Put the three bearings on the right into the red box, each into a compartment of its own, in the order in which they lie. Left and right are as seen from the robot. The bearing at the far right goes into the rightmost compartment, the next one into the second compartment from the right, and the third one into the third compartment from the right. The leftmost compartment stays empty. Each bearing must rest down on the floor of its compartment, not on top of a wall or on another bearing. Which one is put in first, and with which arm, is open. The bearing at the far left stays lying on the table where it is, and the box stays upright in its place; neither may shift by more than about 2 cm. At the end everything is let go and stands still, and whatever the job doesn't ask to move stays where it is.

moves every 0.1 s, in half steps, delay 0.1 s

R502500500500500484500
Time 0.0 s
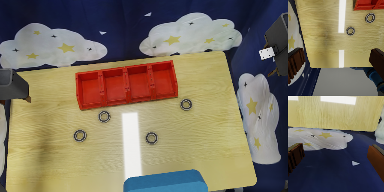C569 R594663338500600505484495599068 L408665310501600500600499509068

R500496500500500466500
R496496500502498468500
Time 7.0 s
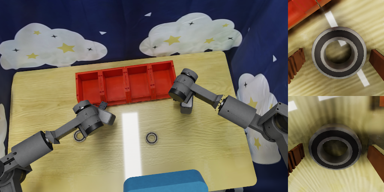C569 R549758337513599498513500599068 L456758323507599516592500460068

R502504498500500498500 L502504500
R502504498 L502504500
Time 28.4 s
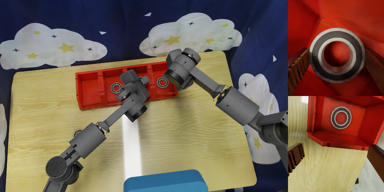C569 R532727357495597522468477592068 L497754363519584550554534423054

L500500500500500500514
L500500500500500500506
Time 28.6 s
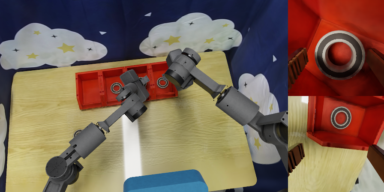C569 R532727357495597522468477592068 L497754363519584550554534423065

hold
hold
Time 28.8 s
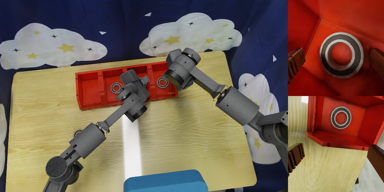C569 R532727357495597522468477592068 L497754363519584550554534423068

hold
L497482490
L494464479
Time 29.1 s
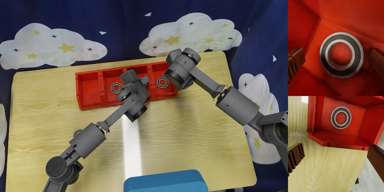C569 R532727357495597522468477592068 L498753362519584550554534423068

L483444470
L482428462
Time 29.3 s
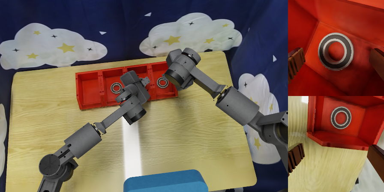C569 R532727357495597522468477592068 L498749359519585550553533422068

L479424459
L477424459
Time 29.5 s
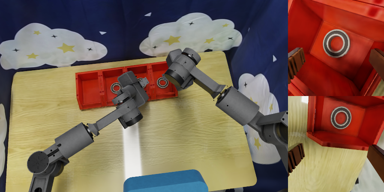C569 R532727357495597522468477592068 L496741354519584550553534423068

L475424459
L473426459
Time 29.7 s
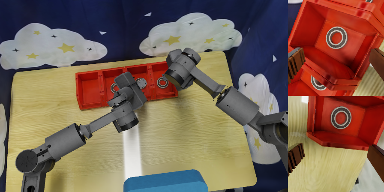C569 R532727357495597522468477592068 L494735351519584550553534423068

L474436465
L475446469
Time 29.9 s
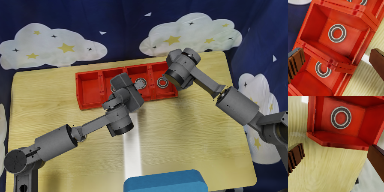C569 R532727357495597522468477592068 L491726345519584550553534422068

L484472484
L494492497
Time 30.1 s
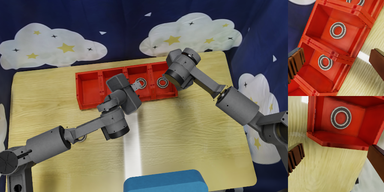C569 R532727357495597522468477592068 L489721343519584550553534422068

hold
hold
